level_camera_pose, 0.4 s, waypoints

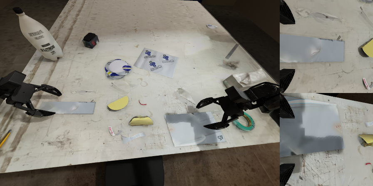R 338 477 145, -51 85 -9, -4 8 100, 93. L -384 482 199, 51 86 6, 8 2 -100, 92. Camera 520, 5 86 50, 100 -6 0
R584619286449585491496508600093 L404620300551586506508502400092

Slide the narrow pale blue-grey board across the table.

R583621287450586488493509599092 L405622300551586502504500400092
